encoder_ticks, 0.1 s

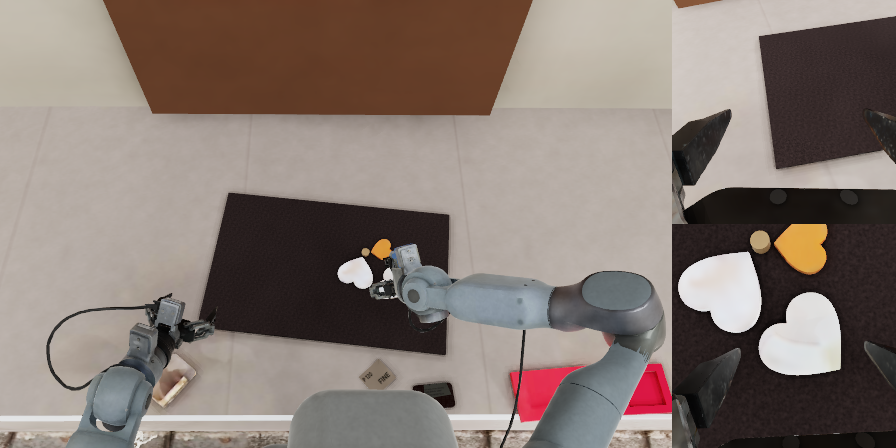R joints 24 55 -93 98 125 -14 40, 525 -104 47, 41 12 -90, 29 -96 0, 97. L joints 105 -45 -58 -127 -44 35 7, 422 337 191, 79 -20 -58, -26 -96 -3, 101. Camera -7 32 1353, 47 0 -88, 1 -100 0
2321,2670,993,3161,3469,1887,2506,97,3248,1541,1389,606,1543,2451,2131,101

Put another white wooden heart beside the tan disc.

2311,2674,989,3153,3462,1893,2502,98,3248,1541,1389,606,1543,2451,2131,101
